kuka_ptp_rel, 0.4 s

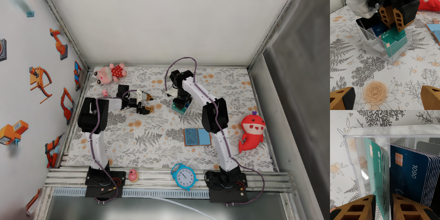R joints 28 138 126 -81 0 -28, 402 -90 59, -6 -2 -100, 82 -57 -3, 15. L joints -9 123 68 2 69 51, 411 88 64, 9 -96 -27, -100 -10 2, 66. Camera -118 -12 946, 48 2 -87, 2 -100 -1

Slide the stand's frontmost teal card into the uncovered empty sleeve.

R: PTP_REL {A1 -0.36, A2 -0.33, A3 -0.57, A4 2.08, A5 0.07, A6 -0.15}
R: GRIP(15.8)
L: GRIP(66.2)
